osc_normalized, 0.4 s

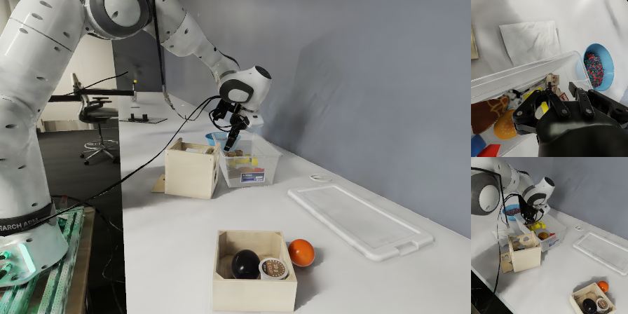R 622 273 75, -13 50 -86, 55 76 36, 48. Camera 225 -662 366, 40 86 -32, 91 -41 3

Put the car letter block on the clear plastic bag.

[-0.012, 0.007, -0.061, 0.000, 0.000, 0.000, -0.08]
